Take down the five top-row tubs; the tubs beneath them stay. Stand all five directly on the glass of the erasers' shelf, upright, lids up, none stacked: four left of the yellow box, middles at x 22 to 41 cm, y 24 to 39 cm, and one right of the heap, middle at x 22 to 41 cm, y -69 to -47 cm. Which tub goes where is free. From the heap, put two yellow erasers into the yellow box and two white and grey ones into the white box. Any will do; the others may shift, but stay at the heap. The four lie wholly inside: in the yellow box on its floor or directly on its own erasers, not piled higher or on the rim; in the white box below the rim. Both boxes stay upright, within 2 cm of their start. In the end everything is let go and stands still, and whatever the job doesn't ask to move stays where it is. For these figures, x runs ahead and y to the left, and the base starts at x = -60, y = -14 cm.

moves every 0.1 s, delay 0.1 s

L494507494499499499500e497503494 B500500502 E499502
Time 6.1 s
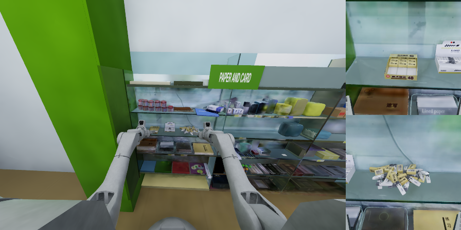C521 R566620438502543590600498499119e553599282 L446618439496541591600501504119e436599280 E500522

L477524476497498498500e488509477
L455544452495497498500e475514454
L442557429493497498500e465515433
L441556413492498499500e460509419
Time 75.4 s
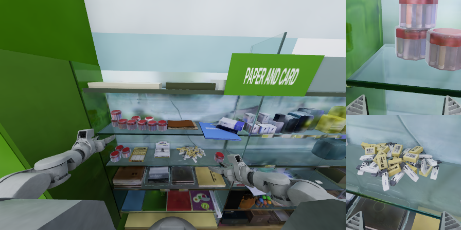C521 R576642379471556577593499536087e620576233 L391594392482526595598499519087e402583226 E500522

L502452530500504501500
L501459533501503501500
L502468532501503500500
L503471531
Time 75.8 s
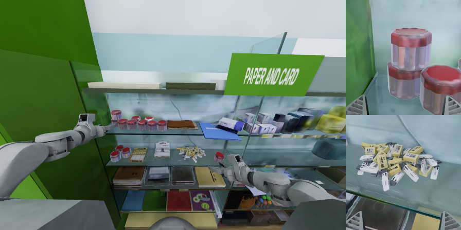C521 R576642379471556578593499536087e620576233 L392578402487526595599500514087e396581241 E500522

L502473530500502500500
L502472529500503500500
L500480518
L500489507
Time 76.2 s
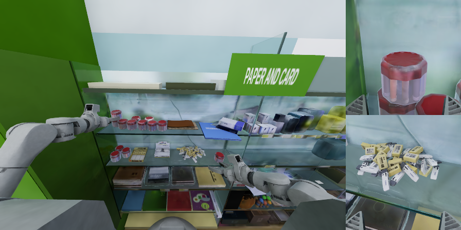C521 R576642379471556578593499535087e620576233 L393570413489527596599500511087e393577254 E500522

L502498501
L502500500
L502500500
hold
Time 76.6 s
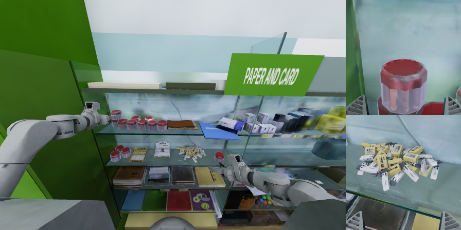C521 R576642379471556578593499536087e620576233 L393568414490527596599500511087e392576257 E500522

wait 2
L500501507499496500500
L499502515498492500500
L498499523499490500500
L497496528499488499500
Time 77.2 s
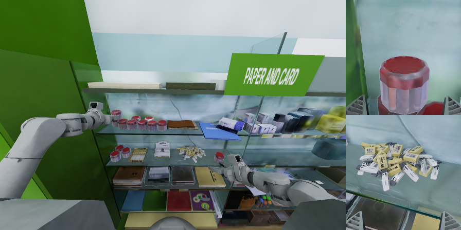C521 R576642379471556578593499536087e620576233 L393570418483529594599501517087e394577262 E500522

L495495525500491499500
L496493522501495499500e501491522
L494496518e494487512
L492495515
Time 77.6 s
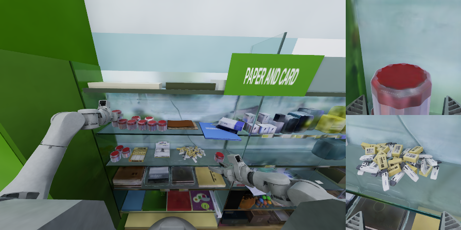C521 R576642379471556578593499536087e620576233 L392571428474531592596500527087e397577274 E500522

L494496509
L496496503501500500495
L498497501501500500495
L497498500500499500492
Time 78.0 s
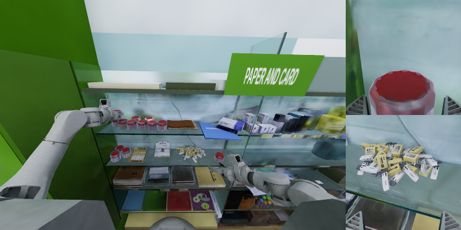C521 R576642379471556578593499536087e620576233 L391570430475530592596500527084e396574276 E500522

L497499500500499501492
L498499500500499500492
L500500500500500500492
L500499500500500500492
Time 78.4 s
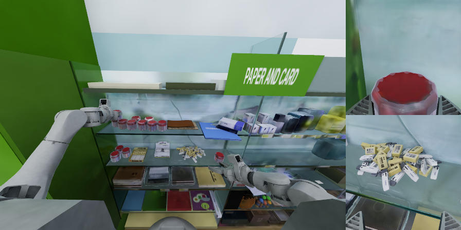C521 R576642379471556578593499536087e620576233 L390570430474530592596500527072e396574276 E500522

L499499500500500500492
L499500500500500500495
L499500500500500500495
L500495500500500500506
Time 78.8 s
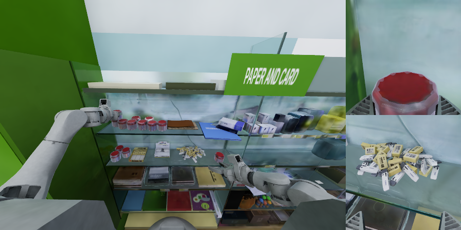C521 R576642379471556578593499536087e620576233 L390570430474530592596500527071e396574276 E500522

L500491500
L499485500
L500482500
L500487500
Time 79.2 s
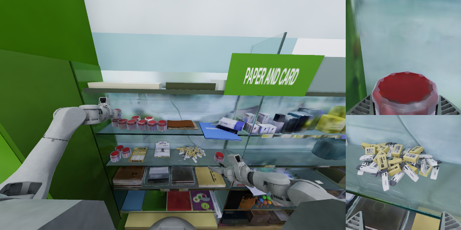C521 R576642379471556578593499536087e620576233 L390567430474531592596500527071e396573278 E500522

L501493500e496495499
L501498500e496496498
hold
hold
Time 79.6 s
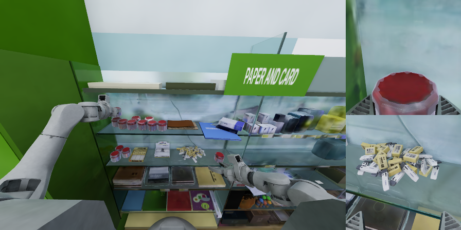C521 R576642379471556578593499536087e620576233 L390564430474530592596500527071e395572277 E500522

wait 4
L502500490501501500500
L503500480502502501500
L506502471503503501500
L508505466503503501500
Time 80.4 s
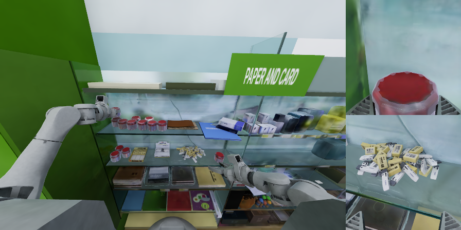C521 R576642379471556578593499536087e620576233 L390563425475528593597500526071e394573273 E500522

L509506464502504501500
L510507464502504500500e495506456
L509507464502504500500e497505454
L508507464502504501500
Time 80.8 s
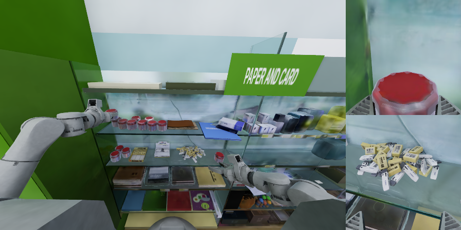C521 R576642379471556578593499536087e620576233 L393563412479523595598500522071e393577257 E500522

L509507464502504501500
L508508464502503500500
L507509464502503500500
L507509464502503500500
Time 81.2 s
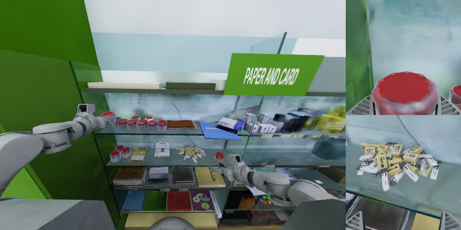C521 R576642379471556578593499536087e620576233 L396564398483519597599500517071e395579239 E500522

L507516467502503500500
L506523470
L504532478
L503535485
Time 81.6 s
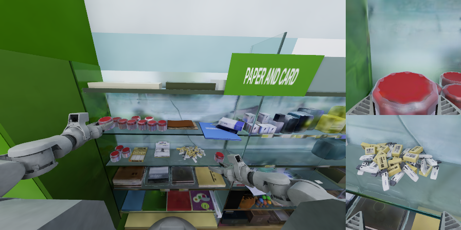C521 R576642379471556577593499536087e620576233 L399569387486516598599500514071e400580222 E500522

L503537492
L500537496498499499500
L499537499
L499536500498498500500
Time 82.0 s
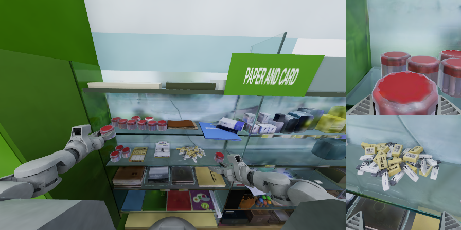C521 R576642379471556577593499536087e620576233 L400585384486518597599500514071e404580215 E500522

L499536499
L499535499498498500500
L499536500
L499535500498498499500
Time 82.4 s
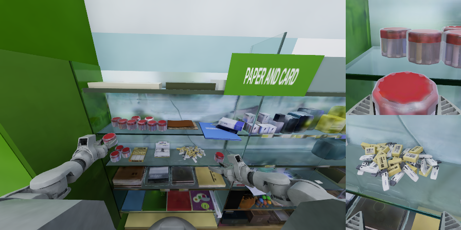C521 R576642379471556577593499536087e620576233 L400598384484520597599500516071e406582215 E500522

L499535500e510510501
L499534500499498500500
L499534501499498499500
L499533502498498499500
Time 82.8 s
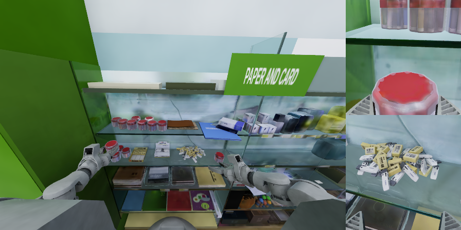C521 R576642379471556577593499536087e620576233 L401613384482523596598500518071e409585216 E500522

L499533504498497500500
L499532506499496500500
L497531510499495499500
L497530513499494499500
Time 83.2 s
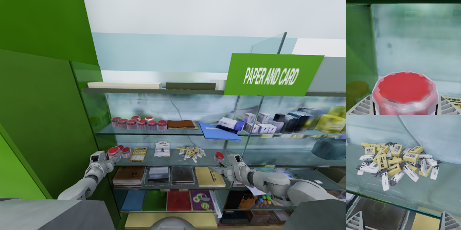C521 R576642379471556577593499536087e620576233 L401629386478526594597500523071e413590220 E500522

L497528517499493500500
L497527520499492500500
L497525522499491499500
L497524523499491499500
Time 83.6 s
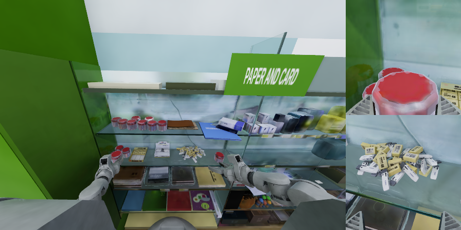C521 R576642379471556577593499536087e620576233 L400640391470528591595501531071e418595229 E500522

L497523524500491499500
L497522524500492499500
L499512516500495499500
L499509515
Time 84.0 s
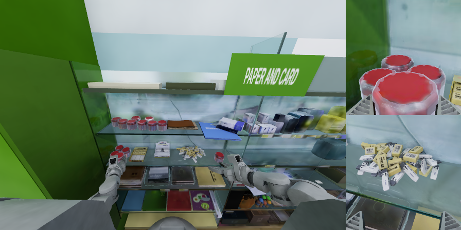C521 R576642379471556577593499536087e620576233 L399650399460530587591500542071e424600241 E500522

L499511515500498500500
L500511514
L500507512
L500507510
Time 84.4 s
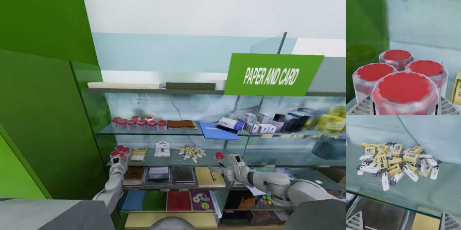C521 R576642379471556577593499536087e620576233 L398655404458531585590501544071e426602247 E500522

L501506509
L501504508
L501503507
L502502505
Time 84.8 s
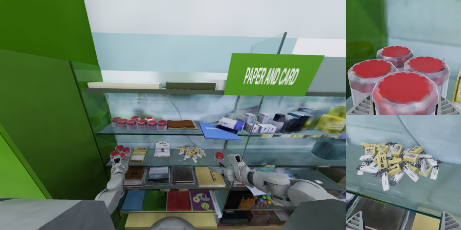C521 R576642379471556577593499536087e620576233 L397658406458531585590500544071e426602251 E500522

L502503504
L502504504
L502503503
L502500503501500500514
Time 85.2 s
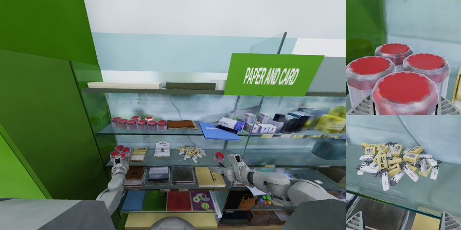C521 R576642379471556577593499536087e620576233 L397660407458531585590500544071e427602252 E500522

L502499502501500500508
L502499502
hold
hold
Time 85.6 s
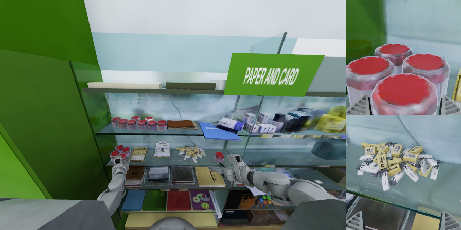C521 R576642379471556577593499536087e620576233 L398660408458530586590500544079e427602253 E500522

hold
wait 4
L504495491500501500500
L507490483500502500500
L509487474499503500500
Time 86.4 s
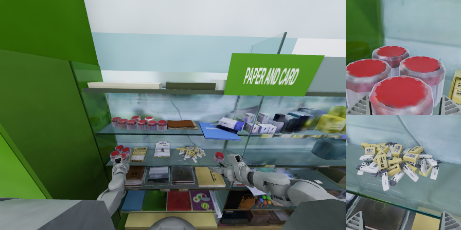C521 R576642379471556577593499536087e620576233 L400658407459529586590500543079e427602250 E500522

L509486469499503500500
L514487469499504500500
L519489471498506500500
L526494479498508499500
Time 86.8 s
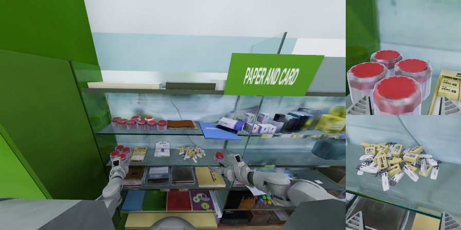C521 R576642379471556577593499536087e620576233 L406652397464530588593500538079e425601238 E500522

L531497485498510499500
L535498488497511499500
L535498488497511500500
L535498488497510500500
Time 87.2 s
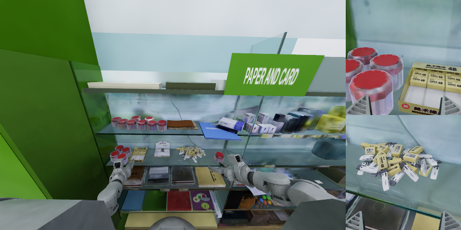C521 R576642379471556577593499536087e620576233 L421649391478533592597500523079e422598230 E500522

L535498488497510500500
L535498489497511499500
L535498489498511499500
L535497489498511500500
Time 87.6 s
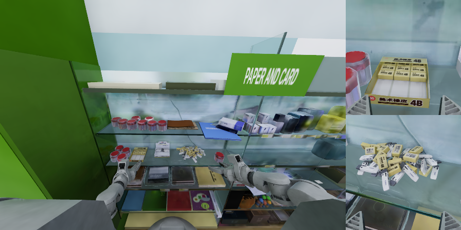C521 R576642379471556577593499536087e620576233 L435648388492536593600500508079e418595227 E500522

L535498488497511500500
L521499492498507500500
L519499493498506500500
L522498493498506500500
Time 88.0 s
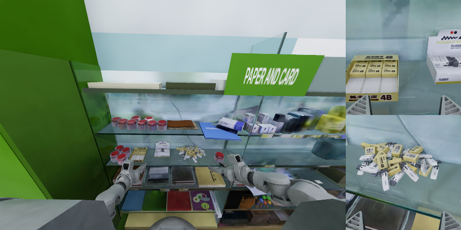C521 R576642379471556577593499536087e620576233 L446648385503539592600500497079e415593226 E500522

L522497493499507500500
L513499496499504500500
L510500496499503500500
L511499496499503500500
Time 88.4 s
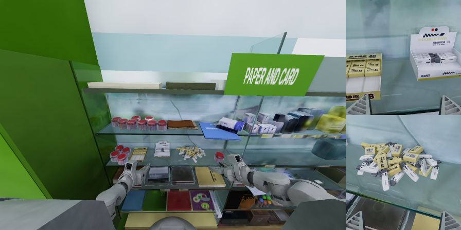C521 R576642379471556577593499536087e620576233 L452647383508540591600501490079e414592226 E500522

L511498497499504500500
L510499497499503500500
L508499497500502500500
L508498498500502500500
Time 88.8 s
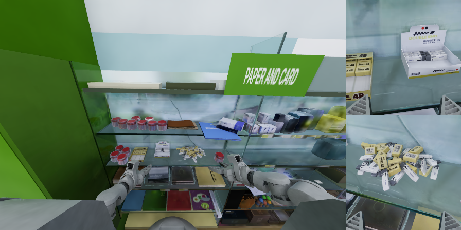C521 R576642379471556577593499536087e620576233 L456647382512541590599500487079e413592226 E500522

L507497498500502500500
L507498498500503500500
L506499498
L502499499
